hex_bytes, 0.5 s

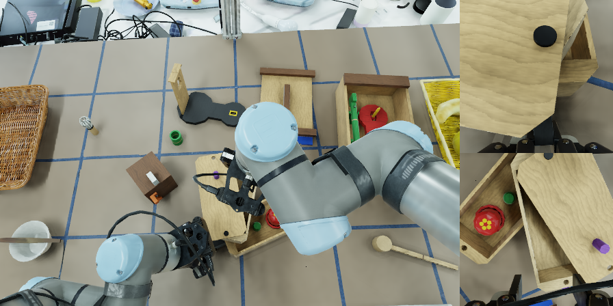R 22 625 230, -3 98 17, -92 -10 37, 54. L -85 796 94, 42 89 16, 35 0 -94, 18. Camera 817, -4 91 41, 100 4 0

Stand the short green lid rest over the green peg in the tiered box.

6B9EBEB63828A00DD1629800800800800800800FFF
